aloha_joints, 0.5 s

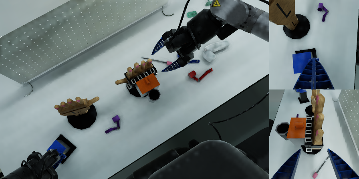R joints -42 -72 49 -79 50 -63 -6, 381 -217 173, 4 74 -68, 100 -3 3, 67. L joints -3 79 -25 -106 -76 -48 -15, 282 268 100, 12 -55 -83, -98 -22 0, 0. Camera 189 9 1055, 17 -10 -98, -53 -85 0
[-0.055, 1.376, -0.443, -1.843, -1.332, -0.846, -0.266, 0.00, -0.731, -1.258, 0.849, -1.374, 0.874, -1.102, -0.104, 0.66]

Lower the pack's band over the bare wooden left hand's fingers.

[0.009, 1.475, -0.361, -1.923, -1.250, -0.834, -0.277, 0.00, -0.763, -1.242, 0.900, -1.448, 0.968, -1.015, 0.011, 0.66]
